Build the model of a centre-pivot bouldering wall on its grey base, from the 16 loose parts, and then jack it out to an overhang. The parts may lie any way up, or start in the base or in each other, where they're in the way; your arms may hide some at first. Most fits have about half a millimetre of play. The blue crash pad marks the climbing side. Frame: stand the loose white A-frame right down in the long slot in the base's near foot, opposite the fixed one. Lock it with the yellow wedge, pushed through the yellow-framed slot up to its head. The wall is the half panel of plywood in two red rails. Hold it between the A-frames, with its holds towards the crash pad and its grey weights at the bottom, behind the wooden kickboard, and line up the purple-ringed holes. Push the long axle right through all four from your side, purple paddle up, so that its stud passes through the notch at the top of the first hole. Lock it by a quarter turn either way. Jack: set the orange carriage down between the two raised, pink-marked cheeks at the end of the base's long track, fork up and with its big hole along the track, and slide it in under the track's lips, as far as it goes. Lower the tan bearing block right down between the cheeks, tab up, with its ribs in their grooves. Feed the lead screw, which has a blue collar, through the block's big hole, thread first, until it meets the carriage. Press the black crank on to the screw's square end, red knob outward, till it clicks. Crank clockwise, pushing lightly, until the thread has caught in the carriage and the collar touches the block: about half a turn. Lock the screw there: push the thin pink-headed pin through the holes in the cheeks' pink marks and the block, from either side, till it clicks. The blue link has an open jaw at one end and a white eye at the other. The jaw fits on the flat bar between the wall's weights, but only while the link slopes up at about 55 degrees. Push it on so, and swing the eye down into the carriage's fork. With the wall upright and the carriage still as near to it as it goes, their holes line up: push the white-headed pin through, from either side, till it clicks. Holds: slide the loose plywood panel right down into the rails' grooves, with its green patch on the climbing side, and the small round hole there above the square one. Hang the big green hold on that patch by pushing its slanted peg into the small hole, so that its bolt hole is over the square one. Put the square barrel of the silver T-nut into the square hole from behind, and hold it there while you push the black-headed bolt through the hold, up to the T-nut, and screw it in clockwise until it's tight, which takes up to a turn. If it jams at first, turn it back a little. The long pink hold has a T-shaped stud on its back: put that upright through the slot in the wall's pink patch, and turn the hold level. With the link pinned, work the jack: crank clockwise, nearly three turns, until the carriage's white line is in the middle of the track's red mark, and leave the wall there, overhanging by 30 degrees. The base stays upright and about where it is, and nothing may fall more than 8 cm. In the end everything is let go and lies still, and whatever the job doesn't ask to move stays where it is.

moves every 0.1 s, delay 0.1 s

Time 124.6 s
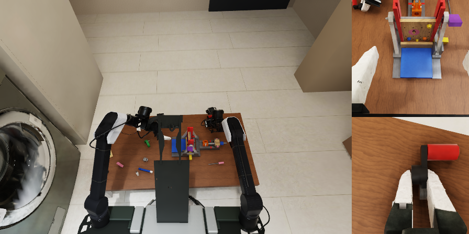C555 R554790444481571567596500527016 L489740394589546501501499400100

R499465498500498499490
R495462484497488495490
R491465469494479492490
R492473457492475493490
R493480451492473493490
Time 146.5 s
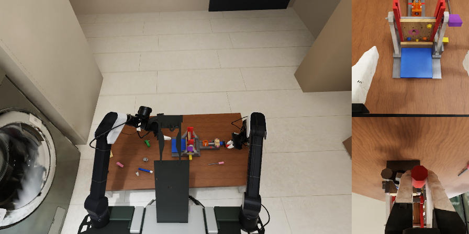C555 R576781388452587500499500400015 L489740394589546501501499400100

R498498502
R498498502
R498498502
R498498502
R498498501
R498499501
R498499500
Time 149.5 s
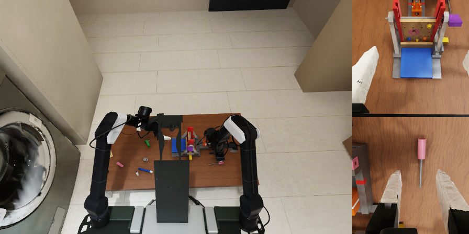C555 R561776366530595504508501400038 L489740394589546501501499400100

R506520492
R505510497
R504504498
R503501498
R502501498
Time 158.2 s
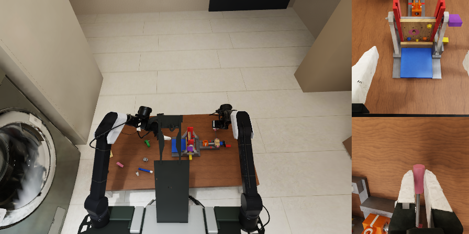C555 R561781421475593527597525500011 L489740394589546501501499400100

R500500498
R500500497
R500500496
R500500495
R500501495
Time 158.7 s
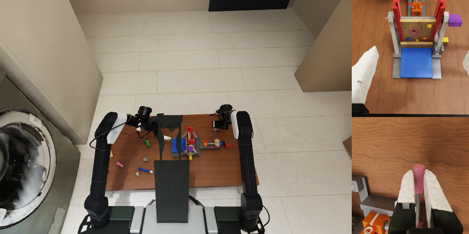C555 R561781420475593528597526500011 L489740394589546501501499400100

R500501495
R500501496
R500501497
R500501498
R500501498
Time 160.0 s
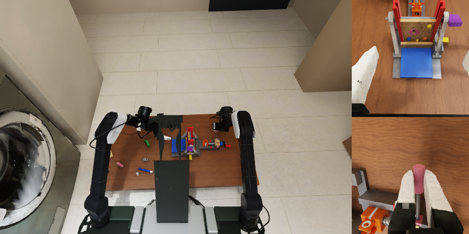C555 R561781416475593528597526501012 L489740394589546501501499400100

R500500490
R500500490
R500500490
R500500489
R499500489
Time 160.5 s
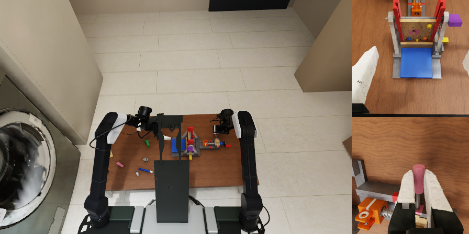C555 R561781412475592529597526501012 L489740394589546501501499400100

R500501488
R499501485
R500501481
R501501481496500501500
R501501482496501501500
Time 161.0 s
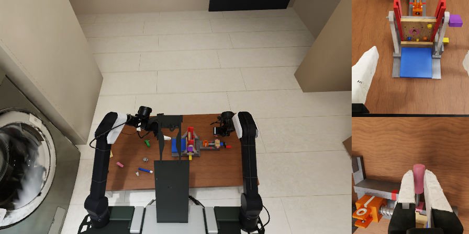C555 R562781408476592531597525500012 L489740394589546501501499400100

R500501487497501501500
R500501495
R500501497
R500501497
R499501497
R499501497
R500501497
R500501497
R500501497
R499501497
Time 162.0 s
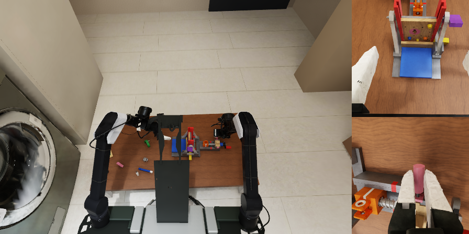C555 R562781406476592530597526499012 L489740394589546501501499400100

R500501498
R500501498
R500499502
R500499504
R500499504
R500499503
R500498501
R500499498
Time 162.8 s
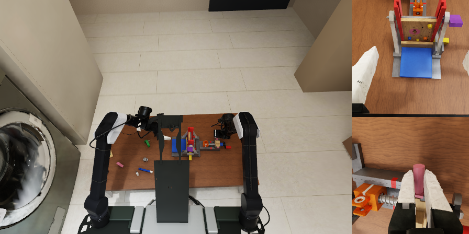C555 R562781404475593528596526499012 L489740394589546501501499400100

R500500496
R500500497
R500500498
hold
hold
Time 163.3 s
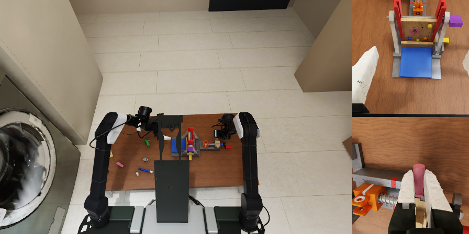C555 R562781404475592529596526499012 L489740394589546501501499400100

R500500499499500500516
R500500499499500500516
R500500501500500500509
R500499502
R502493501 L498493501
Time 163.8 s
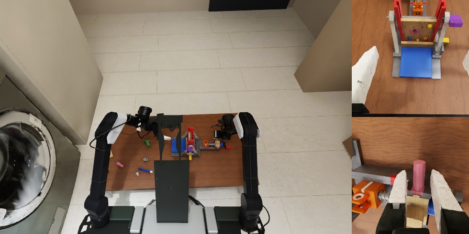C555 R562781403475593528596526499026 L489740394589546501501499400100

R505487499502500500500 L496486503
R508476497 L489471508
R509470493 L483459511
R504458499501499500500 L475446511
R497449505501498500500 L471438509
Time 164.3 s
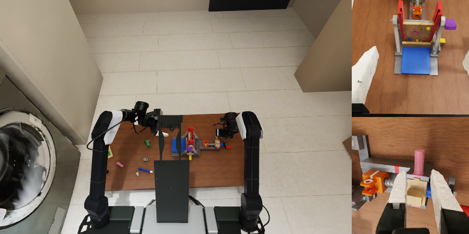C555 R563770401475593528596526499026 L483727396589546499500497400100

R483441509505493501510 L471439504
R471438509508488501510 L473445500
R456450503509484502505 L478458496
R447463500510481503500 L482467495
R440479492510479503500 L488479495
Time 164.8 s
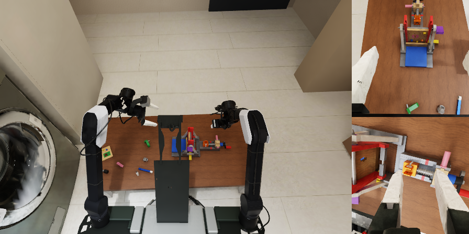C555 R548745404466588533593527523035 L471704395589546500501498400100

R438490487510479503500 L491486496
R437497483511479504500 L495493498
R438501481511480505500 L497497500
R439503476510481505500
R439504473510481504500
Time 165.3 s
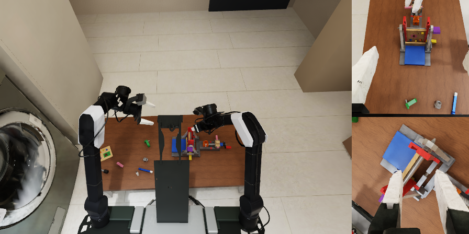C555 R521742398451580535579524556035 L469700394589546500501499400100

R440505469510482505500
R441505466510483506500
R444507462510483505500
R445508460510484505500
R447511456510485506500
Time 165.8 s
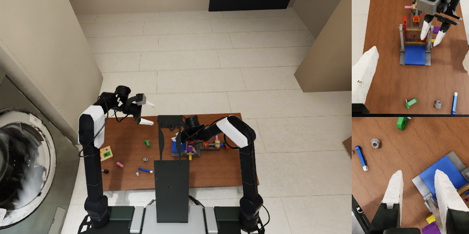C555 R489743383433566533555515582035 L469700394589546501501499400100

R449513454510485506500
R452522452509485505500
R454528453509487506500
R461544457507489505500
R467555460506490503500
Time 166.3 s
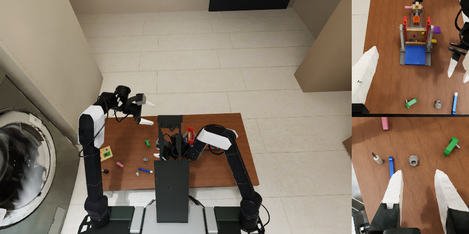C555 R464753363418551527533503594035 L469700394589546501501499400100

R477562471504493501500
R484562481502496501500
R489551491
R494543497501499500500
R494528500
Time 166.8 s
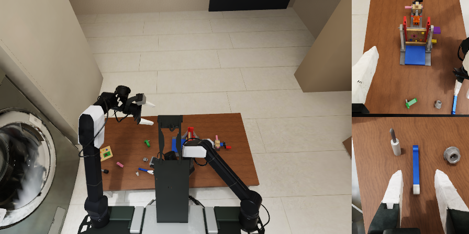C555 R456779353416549522525500597035 L469700394589546501501499400100

R494518503
R496507503
R499503502
hold
hold
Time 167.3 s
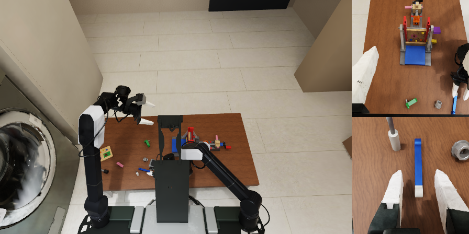C555 R454783354416548523526499597035 L469700394589546501501499400100

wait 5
R496504501
R492509502
R488514503
R486517503
R488514503
R491511501
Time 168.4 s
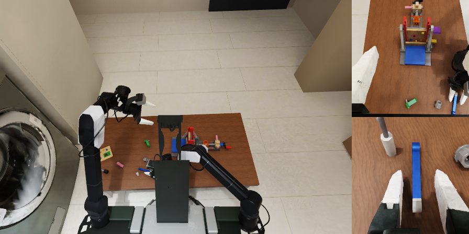C555 R449789356415548524526499597035 L469700394589546501501499400100

R495505501500500500465
R498502500500500500465
R500500500500500500480
R500500499500500500492
R500500499500500500492
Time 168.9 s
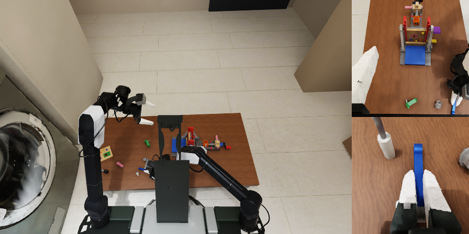C555 R448790356415547524526499596009 L469700394589546501501499400100

R501501499499500499492
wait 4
R500493499 L498497505502499500500
R500485499 L495495509503498501500
R498472501 L487491521508494502500
R493459504 L481488531511491503500
R488440511501500501492 L472483540515487505500
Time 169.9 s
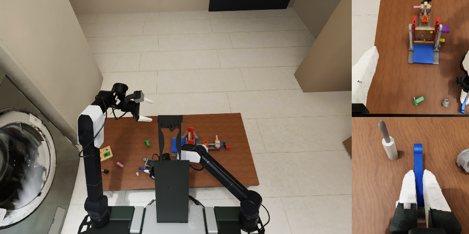C555 R448783356416550522526500597009 L464696401588547511508509401100

R487429516502501500492 L466478545518485505500
R491419524503501499492 L461475545519485506500
R497418527503501498492 L458473543520485506500
R511423535503502495492 L457470540520485506500
R520429540504502494492 L456471536519484507500
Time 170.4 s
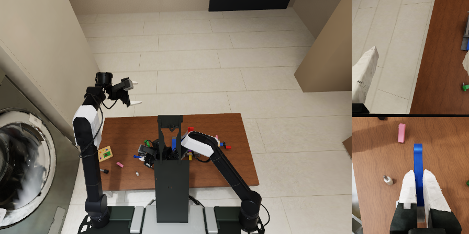C555 R446754364420556523526497597009 L448686421578545544528538412100

R531439545505502491492 L456465531520485508500
R539448547505502489492 L455462527520486508500
R548460548504503488492 L456458523520486508500
R553466547503503487492 L456456519520486508500
R559474542502502486492 L458453513521487508500
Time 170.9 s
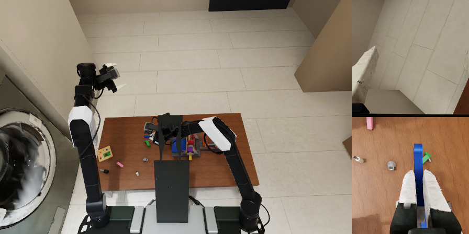C555 R468729384436572527524486596009 L425666438556531577540571442100

R562478539502501486492 L459450510521487509500
R565483534501501485492 L463449504520487510500
R567487530501501484492 L465447501520488510500
R569493523499500484492 L470444495521489509500
R570497518497500484492 L473442491522489510500
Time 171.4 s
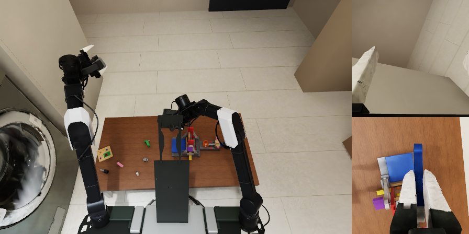C555 R501724398459588525517481597010 L406639440534506594536592481100

R568510512495500483492 L480442486522490510500
R564521508494499483492 L484443483521491510500
R554540502491498484492 L491442477521492510500
R544554498489498486492 L497441473522493510500
R530565491488498489492 L506442469522495509500
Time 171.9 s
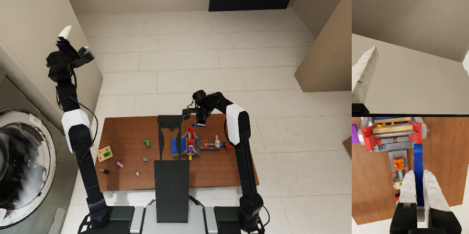C555 R530736400484598512508490599010 L399610431522474594520596522100

R520568488489499492492 L510445468521496507500
R510557488492499495492 L521451466519501499500
R504548488495499497492 L529455465517505493500
R497534492497499499492 L529484482503511481500
R494523495 L526511500489517471500
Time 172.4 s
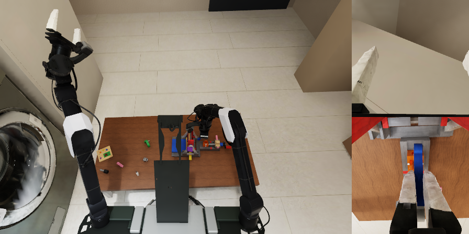C555 R535761394492600499506502600010 L407589417520449584524585546100

R492515500 L523532512480518470500
R492511502 L524541515478518474500
R494505502 L530544511477518479500
R496502502 L534544506476517482500
R498500503 L538542498477517485500
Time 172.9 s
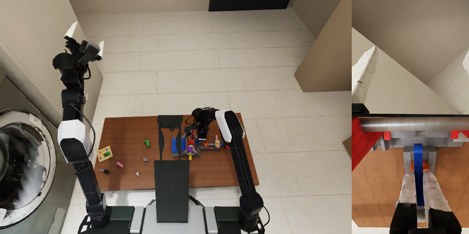C555 R533768393493600497505503600010 L422607422528473592569573500100

R498499503 L540542494478518487500
R498499503 L541542488478518489500
R499499502 L542543485478518491500
L543540477478519493500
L543538473479519494500
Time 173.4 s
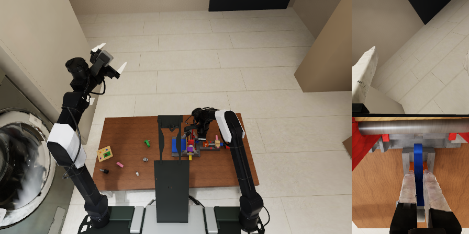C555 R532767394492600498506503600010 L442628415553502585572552454100

L541534467480519496500
L539534463480519498500
L536531457481520499500
L534530454482521500500
L530527450483521501500
